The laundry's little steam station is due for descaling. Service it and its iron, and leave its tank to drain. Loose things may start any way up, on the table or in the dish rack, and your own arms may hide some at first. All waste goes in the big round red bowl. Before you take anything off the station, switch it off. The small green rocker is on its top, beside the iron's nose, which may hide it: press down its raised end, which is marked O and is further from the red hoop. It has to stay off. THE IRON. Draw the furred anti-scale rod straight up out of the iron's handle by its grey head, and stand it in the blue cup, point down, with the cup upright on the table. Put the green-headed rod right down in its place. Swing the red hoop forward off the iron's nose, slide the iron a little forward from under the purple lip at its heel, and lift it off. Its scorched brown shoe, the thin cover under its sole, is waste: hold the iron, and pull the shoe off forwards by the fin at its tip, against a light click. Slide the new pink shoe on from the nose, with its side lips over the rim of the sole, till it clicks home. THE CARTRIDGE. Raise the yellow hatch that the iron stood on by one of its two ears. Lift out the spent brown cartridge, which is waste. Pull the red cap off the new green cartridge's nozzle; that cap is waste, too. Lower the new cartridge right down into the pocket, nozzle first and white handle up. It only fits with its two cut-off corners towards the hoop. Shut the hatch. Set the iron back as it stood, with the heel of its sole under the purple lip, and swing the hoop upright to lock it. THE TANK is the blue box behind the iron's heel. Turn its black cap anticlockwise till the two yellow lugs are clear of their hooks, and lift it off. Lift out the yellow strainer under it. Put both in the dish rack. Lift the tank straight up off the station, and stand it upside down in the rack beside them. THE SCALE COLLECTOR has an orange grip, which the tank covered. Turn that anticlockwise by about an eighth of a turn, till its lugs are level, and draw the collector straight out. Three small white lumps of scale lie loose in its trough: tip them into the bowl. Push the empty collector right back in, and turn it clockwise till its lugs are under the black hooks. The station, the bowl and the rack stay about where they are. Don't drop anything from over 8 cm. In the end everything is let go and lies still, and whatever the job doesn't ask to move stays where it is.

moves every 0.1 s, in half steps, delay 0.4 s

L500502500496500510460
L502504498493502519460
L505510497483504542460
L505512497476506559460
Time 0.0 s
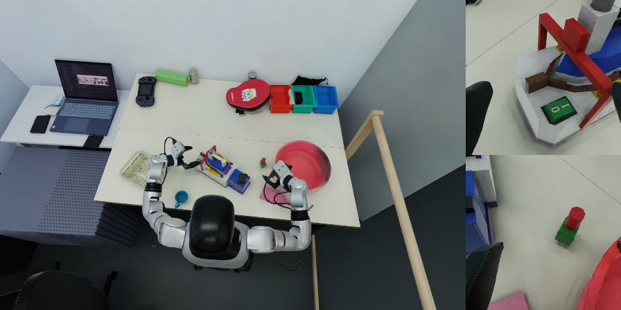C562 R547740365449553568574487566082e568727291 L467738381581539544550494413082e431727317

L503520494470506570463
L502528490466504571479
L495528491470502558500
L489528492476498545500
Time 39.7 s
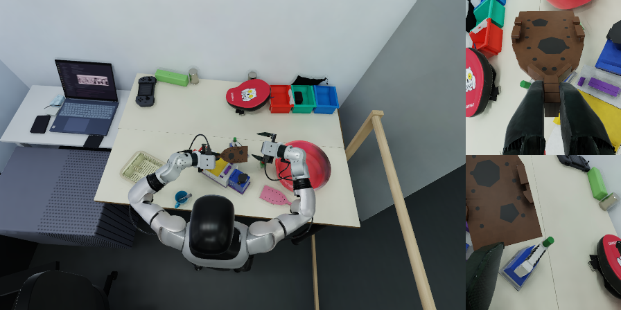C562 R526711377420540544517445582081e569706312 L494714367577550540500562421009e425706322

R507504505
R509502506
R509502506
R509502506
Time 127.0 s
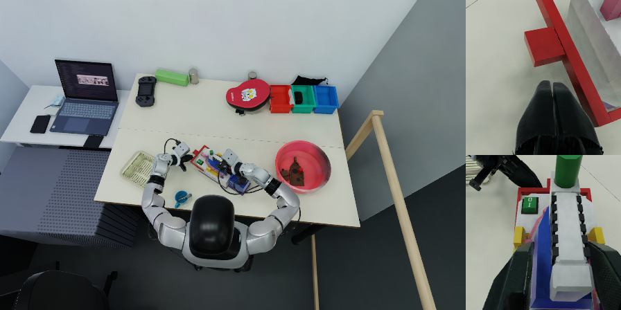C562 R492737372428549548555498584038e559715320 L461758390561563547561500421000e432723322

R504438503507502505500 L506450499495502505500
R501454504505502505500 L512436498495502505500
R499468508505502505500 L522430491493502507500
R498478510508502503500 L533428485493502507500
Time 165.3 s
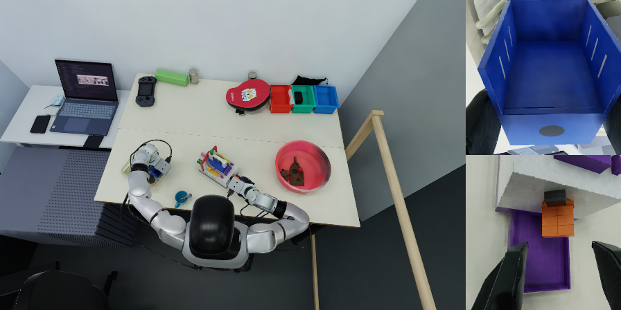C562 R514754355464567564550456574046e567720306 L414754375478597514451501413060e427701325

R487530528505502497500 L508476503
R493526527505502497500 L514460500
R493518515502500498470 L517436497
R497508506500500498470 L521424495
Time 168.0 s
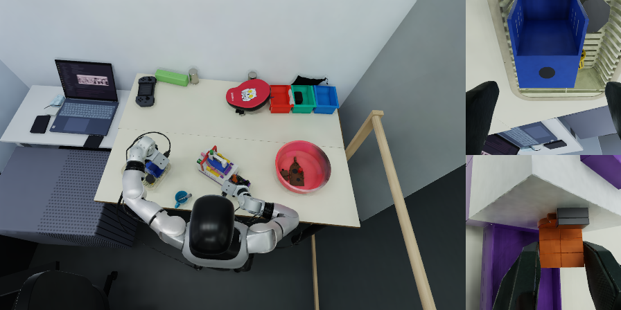C562 R511760362479549585539425553029e559729309 L416738373478597514451501413073e425695322

R512500490516500487490
R523500484509500493490
R542502468
R551500460
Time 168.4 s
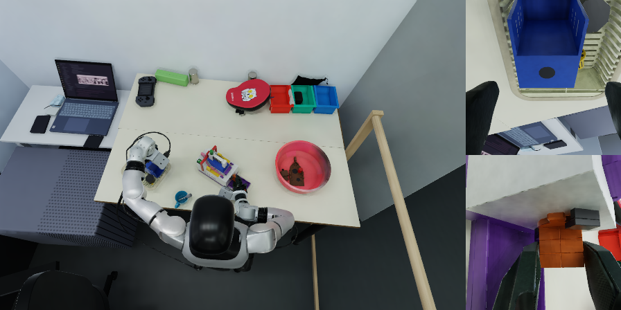C562 R511760363485533593527411537029e556731309 L416738373478597514451501413073e425695322

R550500458
R543500461
R522498475
R502496486
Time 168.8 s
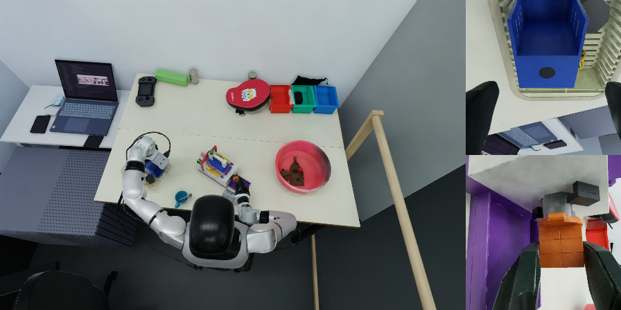C562 R516760360486528595523408531029e559731306 L416738373478597514451501413073e425695322

R495498493
R497500493
R499500494
R499500494
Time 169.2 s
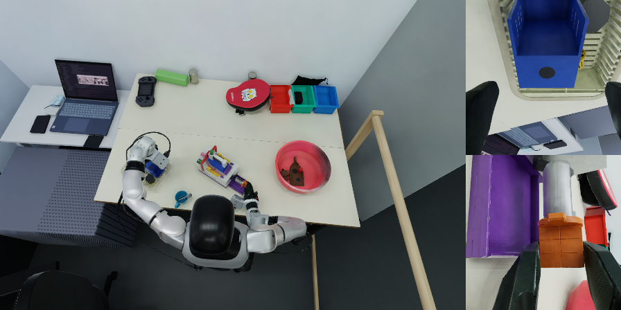C562 R524760355487529595522408531029e566727301 L416738373478597514451501413073e425695322

R499502494
hold
hold
hold
hold
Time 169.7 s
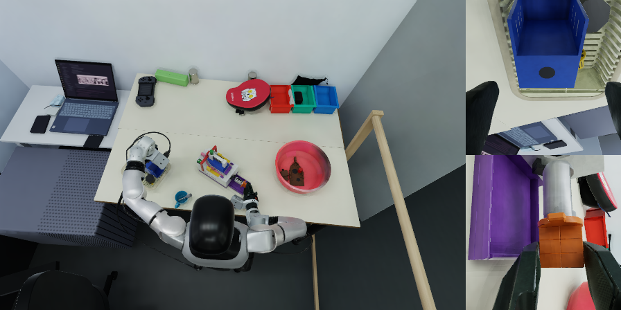C562 R524760355486529595523408531029e566726300 L416738373478597514451501413073e425695322

R504480499
R507462495
R517438505
R522428516498504502490
R541414547500510500490
R553406570500514500490
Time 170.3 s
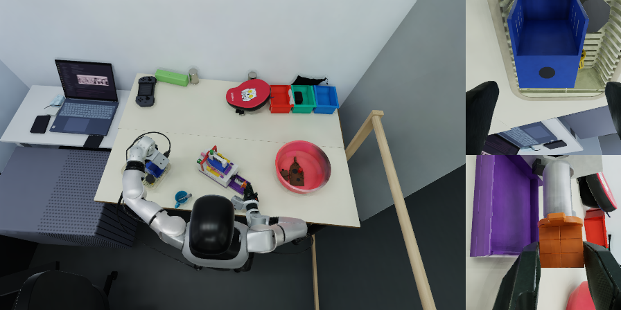C562 R524758354486528595523408531029e567725300 L416738373478597514451501413073e425695322

R575402587502520498490
R585404589502524500490
R603412590502528500490
R613416590502532500490
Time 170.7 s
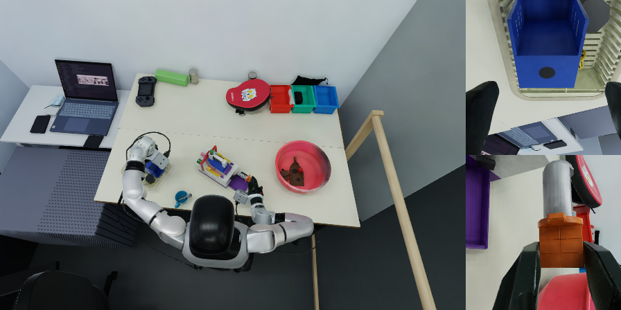C562 R529745359489528595522407530029e570717301 L416738373478597514451501413073e425695322

R628428584504536501490
R637438579506538501490
R656460564506542499490
R664472552509544495490
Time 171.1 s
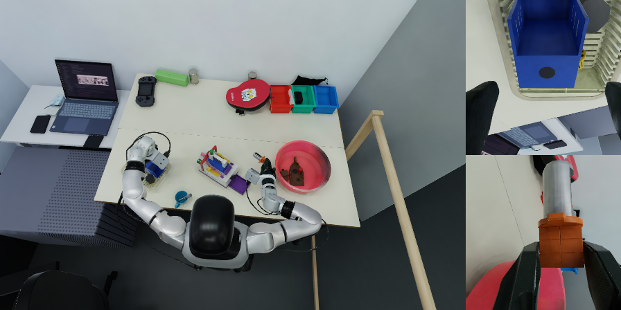C562 R547728375505528596524406526029e573705302 L416738373478597514451501413073e425695322

R661506529509544495490
R660530510509544495490
R644558485509540495490
R631570471509536495490
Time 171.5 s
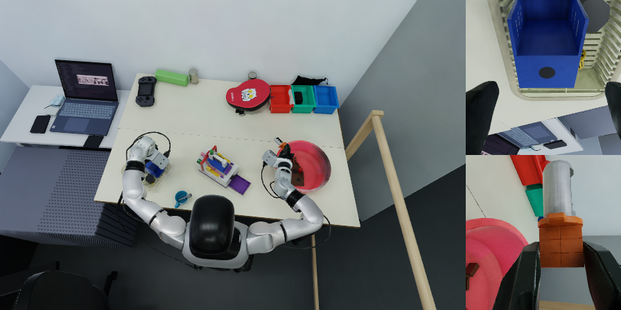C562 R570724386526527593528406520029e573703303 L416738373478597514451501413073e425695322

R592558471505528507490
R560536480503522517490
R532518489497522542490
R515520494491524563490
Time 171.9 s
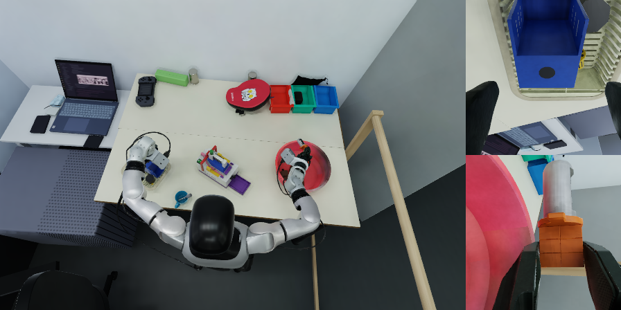C562 R591734386544526586529405514029e572707304 L416738373478597514451501413073e425695322

R505516497491530578490
R500516498493536580490
R494518497497542579490
R492516497500548575490
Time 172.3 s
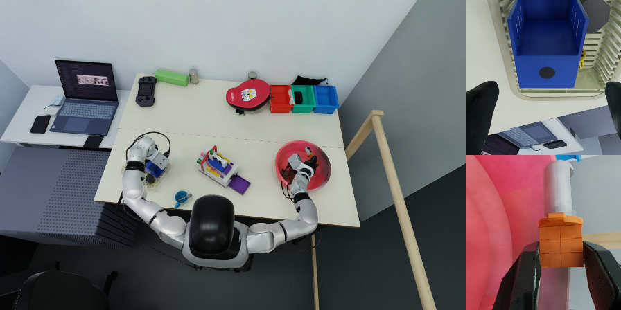C562 R599744382550536579543411513029e571711304 L416738373478597514451501413073e425695322

R490516496504554572490
R486516498509556570490
R490512498514562565490
R483514503518562564490
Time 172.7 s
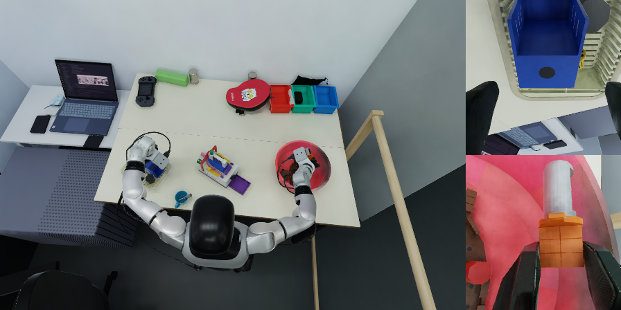C562 R598749382543560567579438505029e569710309 L416738373478597514451501413073e425695322

R480508509522564560490
R478502511525564557490
R477494516530564554490
R476488522536564553490
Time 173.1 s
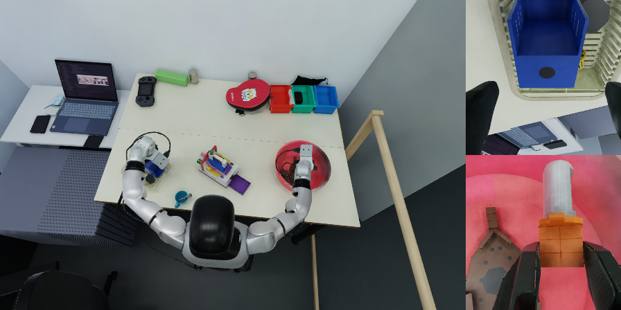C562 R595752381538574556592472474029e565711315 L416738373478597514451501413073e425695322

R479484527540564549490
R481482527545562548490
R481476531552560543490e470554497
R483476530554558541490e462558496
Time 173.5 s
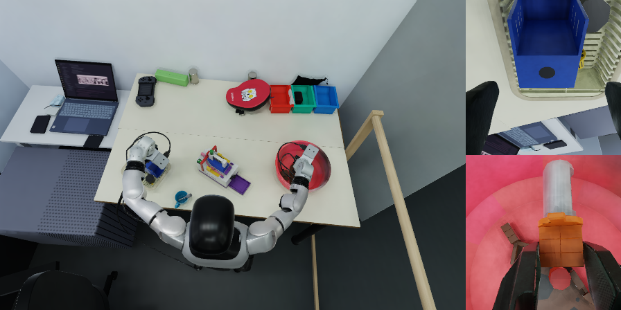C562 R592755382536578551579503439029e561713319 L416738373478597514451501413073e425695322

R493468531561556534490
R508462526564556529490
R504466525567546525490
R500468524565538523490
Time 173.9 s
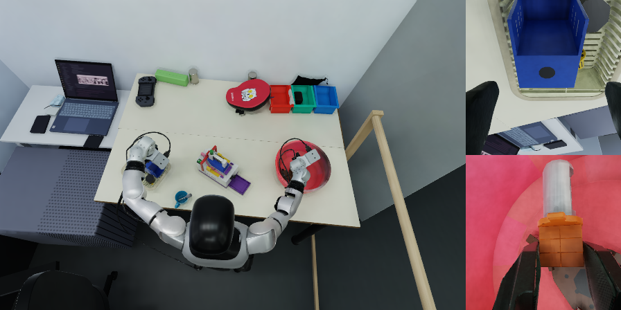C562 R588757385535576554547536419029e557721318 L416738373478597514451501413073e425695322

R503466521556528515490
R501470518545520510490
R499474516528510505490
R496478513516502503490
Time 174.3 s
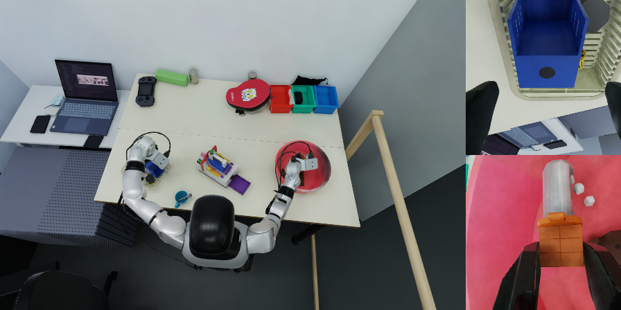C562 R588756388542563565512567427029e550731316 L416738373478597514451501413073e425695322

R494480513510498500490
R489480514508496499490
R489482514508496499490
R489484514506496499490
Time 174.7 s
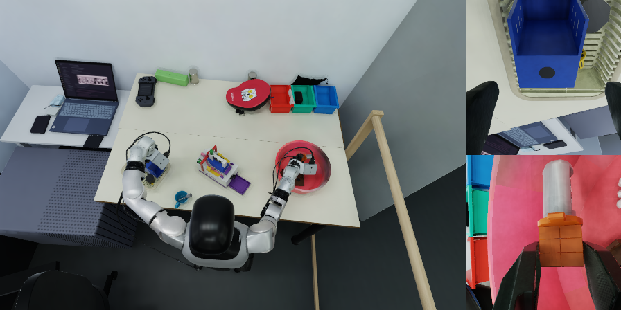C562 R589754389548552571498581442029e546734314 L416738373478597514451501413073e425695322

R492486513506496501490
R492488509
R495494505
R500494502
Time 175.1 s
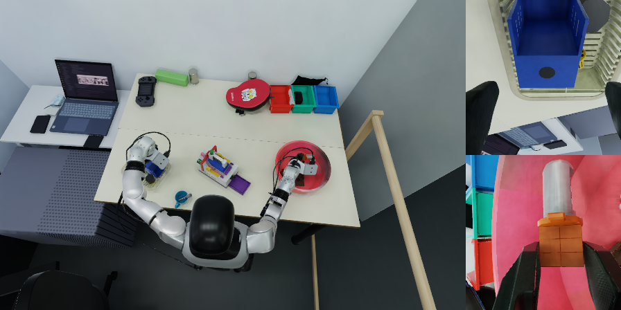C562 R589753389548550572498582443029e546734314 L416738373478597514451501413073e425695322

R500498502
hold
hold
hold
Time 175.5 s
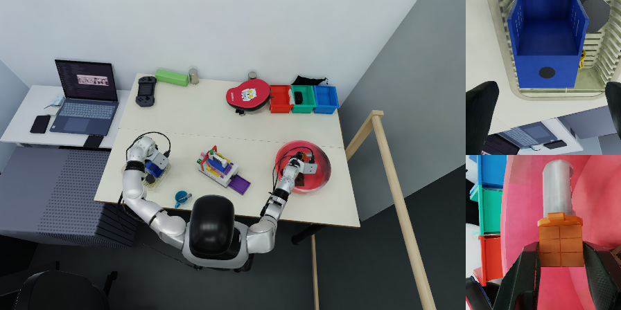C562 R588752390547549573498584445029e546734315 L416738373478597514451501413073e425695322

hold
R503500496491494494490
R503498494484488489490
R502496490467472480490
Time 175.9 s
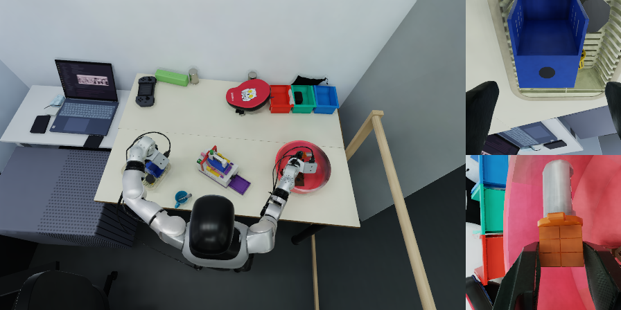C562 R588751390547549574499584445029e546734315 L416738373478597514451501413073e425695322

R500494488454460474490
R499494484442450468490
R497496483437446467490
R495502479435446467490
R500506476434450469490
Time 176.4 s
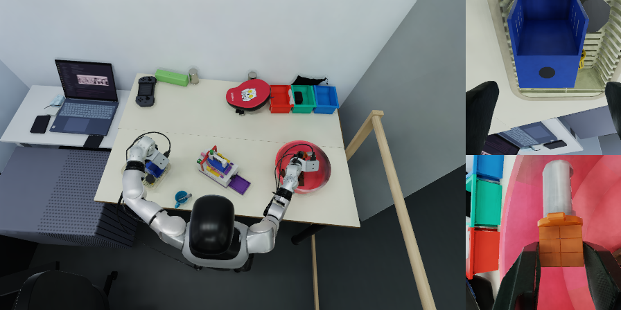C562 R590750389544554572512576436029e550732315 L416738373478597514451501413073e425695322

R510502475445464465490
R525490474458476461490
R539472472467484444490
R551444476473488429490
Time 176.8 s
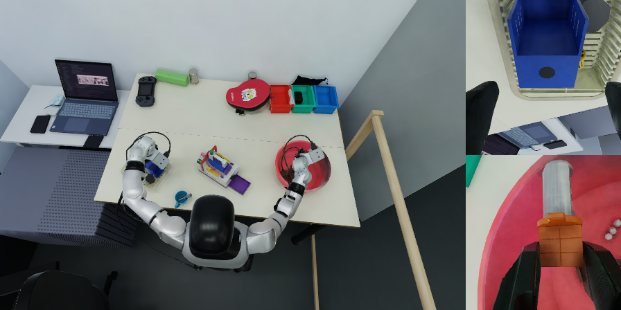C562 R590746387536568563548544424029e558722317 L416738373478597514451501413073e425695322

R545426485478486415490
R536422490480484412490
R513426496480478412490
R496428501480474412490
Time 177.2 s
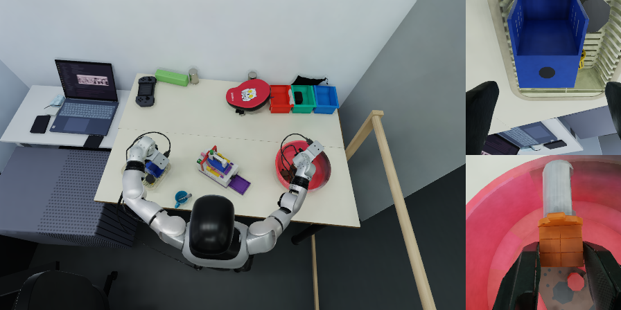C562 R594742384547572552568509427029e561714319 L416738373478597514451501413073e425695322

R464442508482466416490
R445454511481462418490
R419474511483456422490
R401488510484452424490
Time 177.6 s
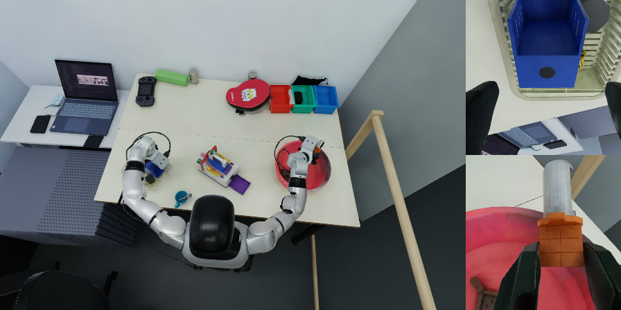C562 R598730383571547553570464438029e563714316 L416738373478597514451501413073e425695322

R383514499485446433490
R372530489485442441490
R369546470486442453490
R371554460486442463490
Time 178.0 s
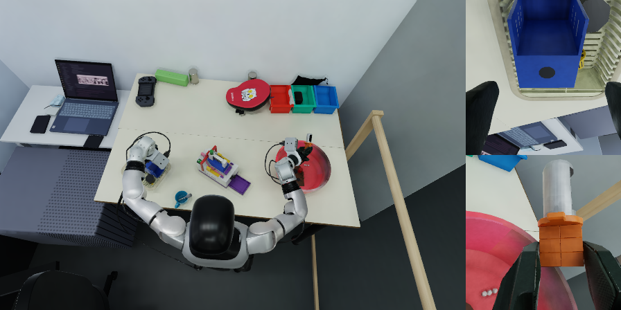C562 R586725385570519569556426463029e565715313 L416738373478597514451501413073e425695322

R379560445486446473490
R385562436487448482490e503524472
R391560423487450490490e503526468
R394558418487450496490
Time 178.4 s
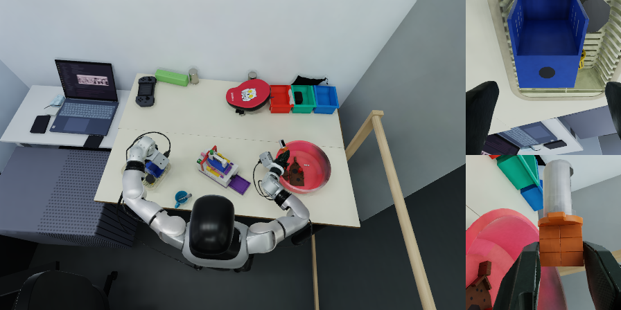C562 R563733382545510589537408492029e567717309 L416738373478597514451501413073e425695322

R401552413488454502490
R410552406485458506490
R428542431489472506490
R444534458495482507490
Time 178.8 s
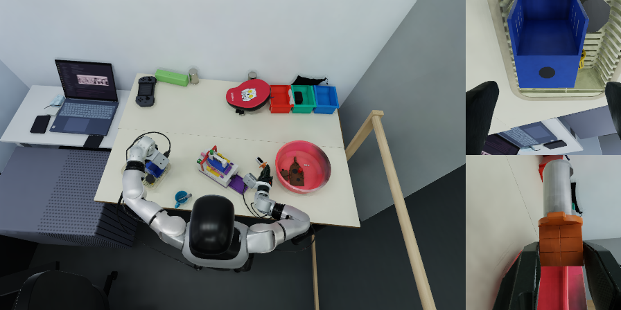C562 R543747369515519597527405515029e568721304 L416738373478597514451501413073e425695322

R459524491501492504490
R472522508
R484510512
R498502510
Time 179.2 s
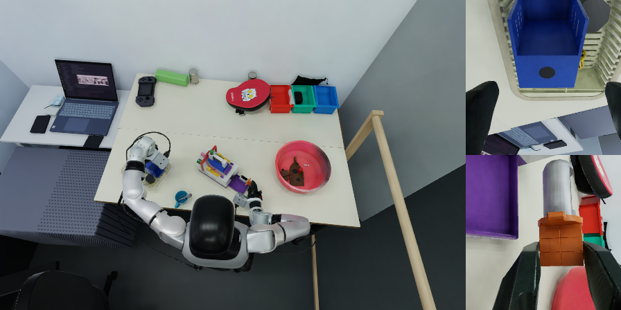C562 R527756354491530595524408531029e567723301 L416738373478597514451501413073e425695322

R505494507
R503492507
R501492506
R501492506
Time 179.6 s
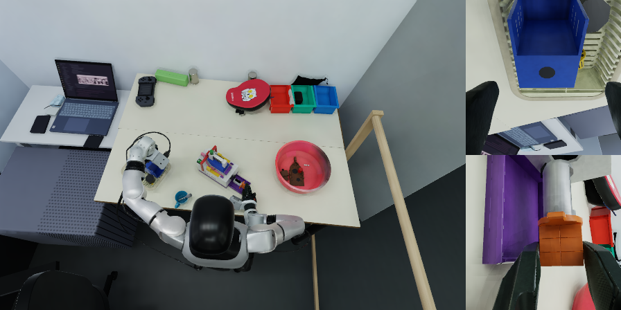C562 R522761354488531594523409533029e564727303 L416738373478597514451501413073e425695322

R503494507
R501494504
hold
hold
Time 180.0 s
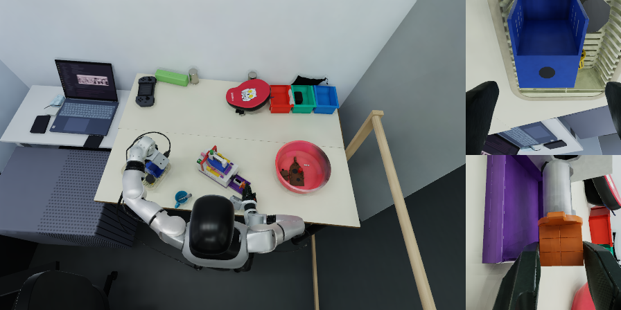C562 R522761354488531594523408533029e564727303 L416738373478597514451501413073e425695322

hold
hold
R495500505500496502490
R492498511500494502490
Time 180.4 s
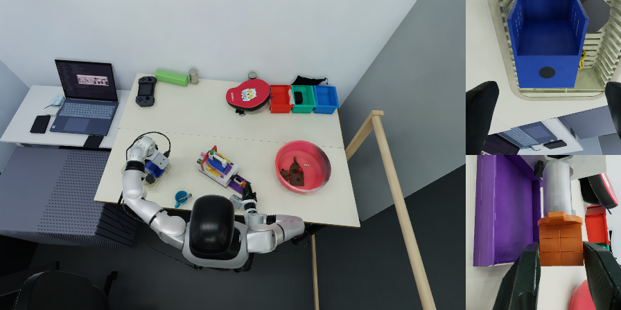C562 R523760355489529595524408531029e564727302 L416738373478597514451501413073e425695322

R488500514
R486504512
R484504512
R486502512
R486502514
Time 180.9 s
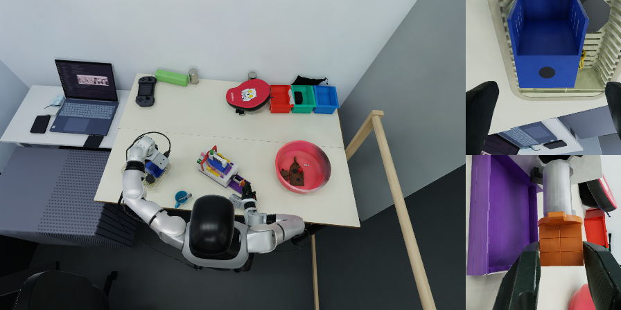C562 R522759356487528595525408531029e564727303 L416738373478597514451501413073e425695322

R479502517
R470502519
R470502521
R468500523
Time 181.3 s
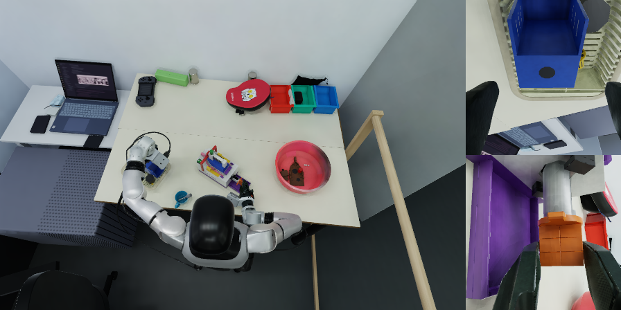C562 R519759358486528595524408531029e562728305 L416738373478597514451501413073e425695322

R470500521
R481500515
R490500509
R495500503
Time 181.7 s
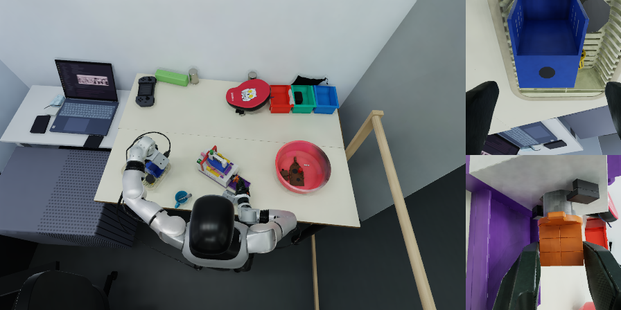C562 R514760361486528595523408531029e558731308 L416738373478597514451501413073e425695322

R497500504
R497500504
R497500504
R497500504
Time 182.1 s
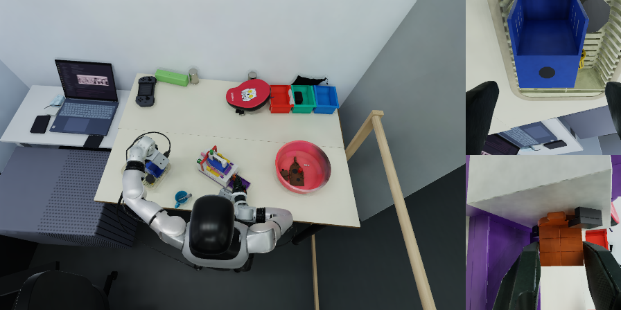C562 R512760363487529595523408531029e555732310 L416738373478597514451501413073e425695322

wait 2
R500500500491500505490
R498502500484500512490
R496502499468498521490
R496502497459498530490
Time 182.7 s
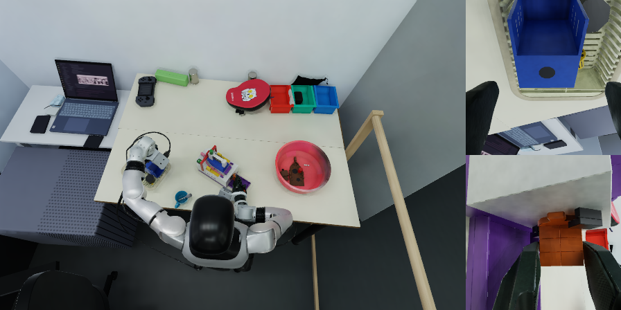C562 R512760363487529595523408531029e555731310 L416738373478597514451501413073e425694322

R494502497452498535490
R497502495450500534490
R495500495450498534490
R497502495452498533490
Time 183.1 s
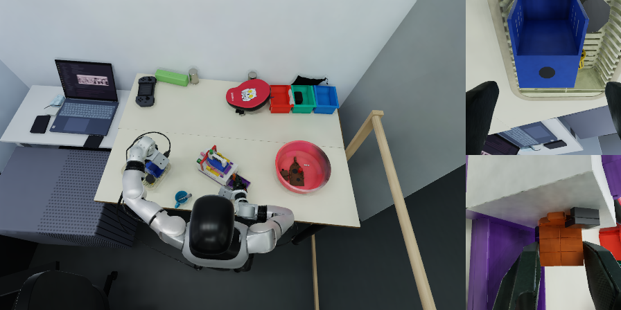C562 R511760363484539591530414542029e556730311 L416738373478597514451501413073e425694322

R496500497461500528490
R498500498470500521490
R498500498482500513490
R500500498493500507490
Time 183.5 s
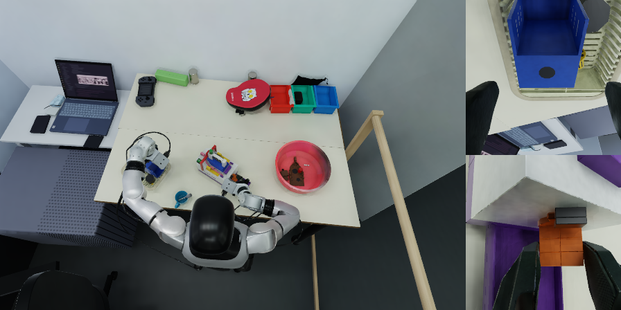C562 R511760363474559576544437564029e561725312 L416738373478597514451501413073e425694322

hold
hold
hold
hold
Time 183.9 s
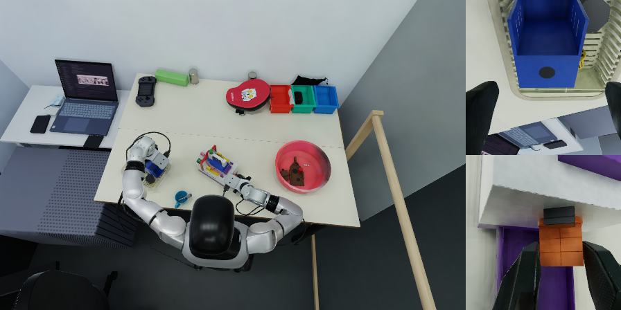C562 R511760363467568566550454573029e562722312 L416738373478597514451501413073e425694322

R500498498498500500516
R500498498500500500516
R502500498500502500512
hold
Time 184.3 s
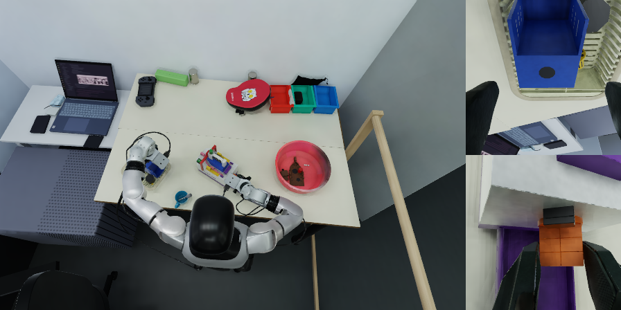C562 R511760363466568566550454573029e563722312 L416738373478597514451501413073e425694322

R510490489
R514478478
R515466468
R516456466
